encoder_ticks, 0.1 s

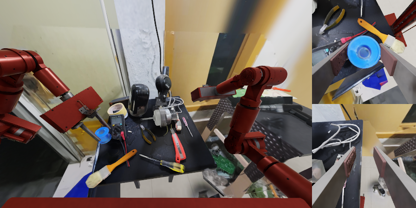R joints 163 -97 -90 -93 0 124 -3, 591 -236 126, 66 10 -74, 15 -99 0, 32. L joints -157 -67 131 -115 -98 108 21, 370 216 120, -14 -45 -88, -95 30 0, 52. Torso joints 540. Base. Head 0 37. Camera 107 1 469, 79 0 -61, 0 -100 0
3902,943,1027,987,2044,3463,2011,32,256,1290,3541,744,938,3275,2285,52,540,0,0,2048,2048,2470

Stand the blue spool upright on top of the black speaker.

3902,943,1027,987,2044,3463,2011,32,249,1305,3537,754,983,3259,2206,11,540,0,0,2048,2048,2470
